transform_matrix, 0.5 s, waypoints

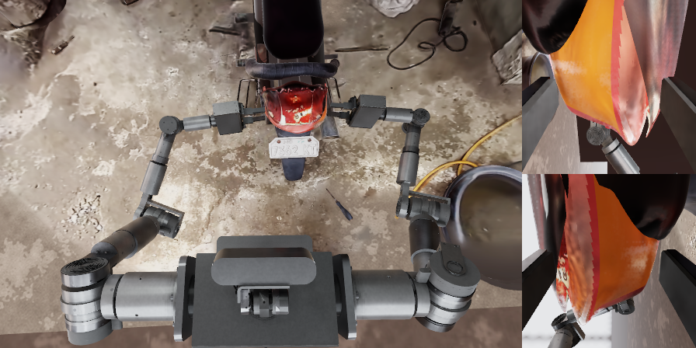R 586 -241 703, 10 99 0, 1 0 -100, 52. L 570 5 707, 14 -99 0, -1 0 100, 50. Camera 35 -2 1682, 31 1 -95, -1 -100 -1
right matrix: 0.994 0.006 0.105 0.586 -0.105 -0.003 0.994 -0.241 0.006 -1.000 -0.002 0.703; gripper: 0.052
left matrix: 0.990 -0.012 0.140 0.570 0.140 -0.003 -0.990 0.005 0.012 1.000 -0.002 0.707; gripper: 0.050

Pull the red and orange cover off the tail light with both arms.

right matrix: 0.994 0.003 0.111 0.582 -0.111 0.000 0.994 -0.235 0.003 -1.000 0.000 0.702; gripper: 0.050
left matrix: 0.990 -0.003 0.141 0.567 0.141 -0.010 -0.990 0.001 0.004 1.000 -0.010 0.704; gripper: 0.048
